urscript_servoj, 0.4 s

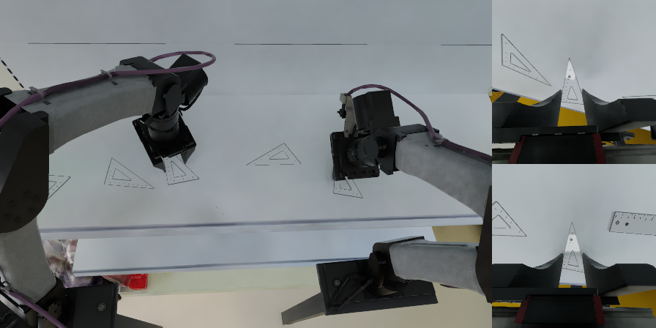R joints 5 74 32 -24 2 4, 234 -292 17, 40 0 -92, 1 -100 0, 42. L joints -38 112 81 -57 -10 -61, 278 89 46, 15 11 -98, 40 -92 -4, 43. Camera -82 3 713, 45 -9 -89, -10 -99 5
servoj([0.0897, 1.2977, 0.5603, -0.4249, 0.0346, 0.0724]) # right
rq_move(132) # right
servoj([-0.6688, 1.9471, 1.4211, -0.9938, -0.1747, -1.0721]) # left
rq_move(128) # left

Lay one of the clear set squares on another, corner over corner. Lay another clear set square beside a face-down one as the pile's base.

servoj([0.0892, 1.3064, 0.5509, -0.4476, 0.0331, 0.0725]) # right
rq_move(144) # right
servoj([-0.5864, 1.9550, 1.4010, -0.9362, -0.2164, -1.2629]) # left
rq_move(142) # left
